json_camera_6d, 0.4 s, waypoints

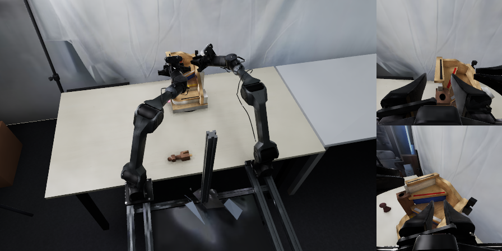R 32 -354 1426, -85 -15 51, 43 -75 50, 21. L -84 -314 1356, -22 -58 78, 98 -16 15, 52. Camera 1146, 0 -63 -78
{"right": {"position": [0.032, -0.354, 1.426], "rotation": [-0.307, -0.640, -0.704, 0.432, -0.753, 0.496], "gripper": 0.021}, "left": {"position": [-0.084, -0.314, 1.356], "rotation": [-0.040, -0.796, -0.603, 0.975, -0.162, 0.149], "gripper": 0.052}}

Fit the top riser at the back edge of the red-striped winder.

{"right": {"position": [0.032, -0.354, 1.426], "rotation": [-0.308, -0.640, -0.704, 0.432, -0.753, 0.496], "gripper": 0.022}, "left": {"position": [-0.087, -0.327, 1.339], "rotation": [-0.049, -0.773, -0.633, 0.976, -0.173, 0.136], "gripper": 0.053}}
